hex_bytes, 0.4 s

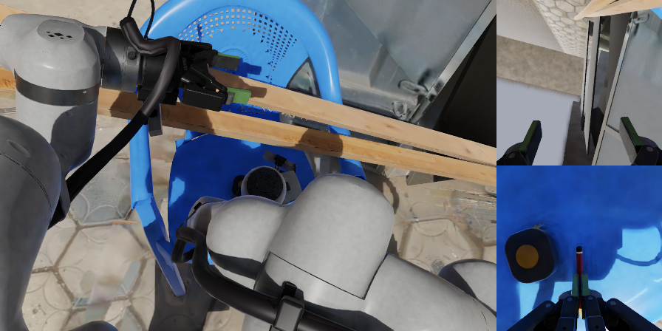R 78 1031 430, 4 96 28, 91 8 -40, 6. L 18 542 445, 95 30 9, -17 28 95, 91. Camera 1024, 4 88 47, 100 -5 0

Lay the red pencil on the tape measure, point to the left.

7D579A7C276687FB9AFFF800800800800800800005
